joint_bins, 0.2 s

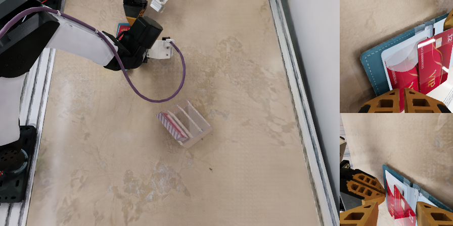R joints 38 119 63 10 -36 59, 318 72 39, 9 81 -58, -7 -58 -81, 35. L joints -8 113 64 -47 41 10, 285 155 22, -19 -63 -75, -22 -72 66, 0. Camera 382 -537 753, 2 44 -90, 100 -3 1

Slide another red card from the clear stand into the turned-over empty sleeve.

127 126 129 124 130 127 97 128 128 128 128 128 128 0
